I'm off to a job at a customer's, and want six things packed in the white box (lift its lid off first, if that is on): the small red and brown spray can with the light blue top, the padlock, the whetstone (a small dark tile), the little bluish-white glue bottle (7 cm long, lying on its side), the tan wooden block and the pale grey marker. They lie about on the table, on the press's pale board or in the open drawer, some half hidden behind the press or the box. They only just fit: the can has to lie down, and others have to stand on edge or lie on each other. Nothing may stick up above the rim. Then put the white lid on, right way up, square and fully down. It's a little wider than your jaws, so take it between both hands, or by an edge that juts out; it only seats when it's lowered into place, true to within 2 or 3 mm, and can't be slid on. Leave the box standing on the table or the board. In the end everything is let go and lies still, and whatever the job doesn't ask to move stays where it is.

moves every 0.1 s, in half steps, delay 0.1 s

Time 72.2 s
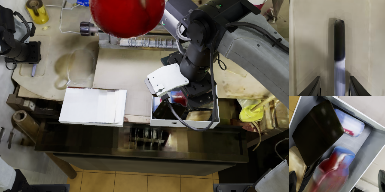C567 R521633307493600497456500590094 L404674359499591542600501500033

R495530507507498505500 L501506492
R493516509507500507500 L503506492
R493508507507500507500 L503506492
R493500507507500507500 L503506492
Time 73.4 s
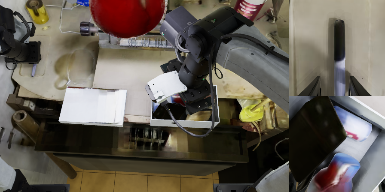C567 R521639307492600499456497590094 L404674359499591542600501500033

L501504496
L501504496
L501504496
L501504496
L501504496
L501504496
R498500500498500500495 L501504496
R496500499498500500495 L501504496
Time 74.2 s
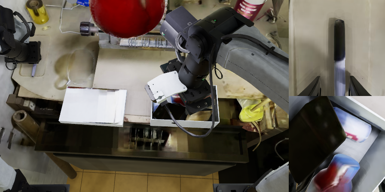C567 R521639307491600499456497590093 L404674359499591542600501500033

R498500498498498498490 L501504496
R498500500500500498490 L501504496
R500500498498500498490 L501504496
R501500494497500496493 L501504496
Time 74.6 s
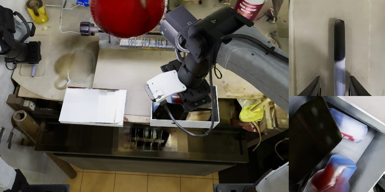C567 R520639308490599500456495590081 L404674359499591542600501500033

R503500492 L503504495
R505500491495500495500 L503504495
R505500489495500495500 L501504496
R505502489495500497500 L501504496
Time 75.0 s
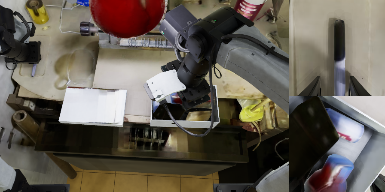C567 R520639308490599501456495590076 L404674359499591542600501500033

R505504491495500497500 L501504496
R505504491 L501504496
R505504491 L501504496
R505504491 L501504496
R505504493 L501504496
R505504493 L501504496
R505504493 L501504496
R505504493 L501504496
R505504493 L501504496
R505498493504498497507 L501504496
R505494493512500498507 L503504495
R504474497520500499500 L503504495
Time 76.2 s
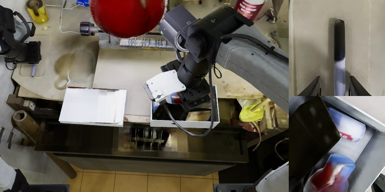C567 R520639308491600500456496590080 L404674359499591542600501500033

R500454500529500502500 L501504496
R493444495533510503500 L501504496
R487438492539520506500 L501504496
R479454483542534508500 L501504496
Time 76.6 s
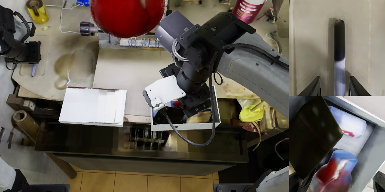C567 R520636304495600507455491589083 L404674359499591542600501500033

R471474480544546512500 L501504496
R470488502508548511500 L501504496
R466488527474546514500 L501504496
R466484545474536518500 L501504496
